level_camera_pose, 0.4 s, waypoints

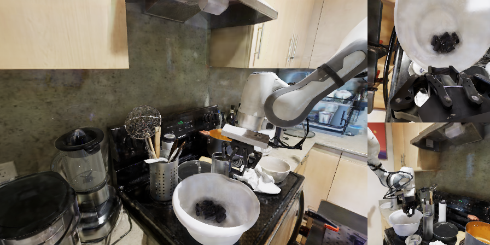R 201 364 583, -9 100 -2, -88 -7 48, 39. Camera 548, 1 31 95, 100 -3 0
R550591396491600498412493548039

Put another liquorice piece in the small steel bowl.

R565597404486599497421491560000
